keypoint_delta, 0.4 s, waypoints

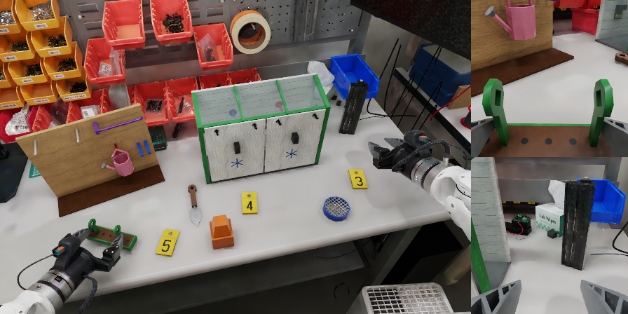R 363 621 618, -27 33 91, 96 0 28, 46. L -356 728 425, 26 34 90, 96 0 -28, 77. Camera 774, -3 73 69, 100 3 0

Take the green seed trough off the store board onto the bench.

R500500500504500501496500499 L500501500506501497494502501
